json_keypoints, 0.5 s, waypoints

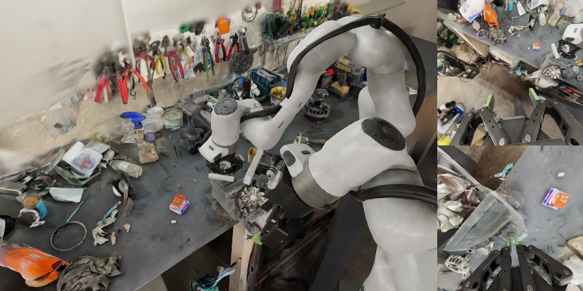R 521 -26 130, 3 -15 -99, 98 21 0, 13. L 346 356 397, 48 -2 -88, -2 -100 2, 88. Camera 324 808 997, 20 -74 -64, -96 -27 1
{"right": {"points": [517.6, -8.5, 249.0, 505.1, -29.8, 130.4, 537.1, -22.8, 130.3]}, "left": {"points": [288.8, 358.6, 502.7, 345.2, 302.0, 398.2, 347.5, 409.5, 396.6]}}

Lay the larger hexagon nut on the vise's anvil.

{"right": {"points": [519.0, -8.0, 242.8, 500.7, -31.2, 124.3, 545.0, -21.5, 124.2]}}
